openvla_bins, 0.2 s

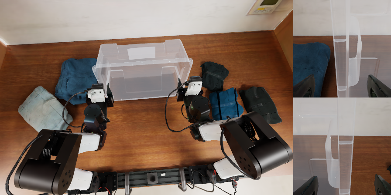R 176 -79 731, -8 -86 51, 100 -8 2, 59. L -201 -48 723, -9 -85 52, 100 -8 5, 59. Camera 792, 0 -36 -93

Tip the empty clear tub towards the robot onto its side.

129 147 116 122 128 127 152 129 148 116 120 128 129 153
